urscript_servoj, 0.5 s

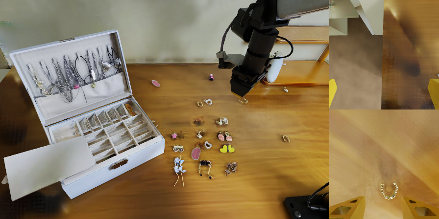R joints 14 111 79 -59 0 -25, 340 -311 45, -1 0 -100, 64 -77 0, 37. L joints 13 77 98 -84 7 12, 270 445 304, 46 -1 -89, 0 -100 1, 94. Camera -119 -15 453, 69 -10 -71, -9 -99 4
servoj([0.2496, 1.9351, 1.3804, -1.0309, 0.0082, -0.4433]) # right
rq_move(156) # right
servoj([0.2345, 1.3367, 1.7024, -1.4744, 0.1209, 0.2054]) # left
rq_move(0) # left

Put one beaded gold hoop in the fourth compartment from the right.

servoj([0.2303, 1.9617, 1.3291, -0.9537, 0.0123, -0.3837]) # right
rq_move(155) # right
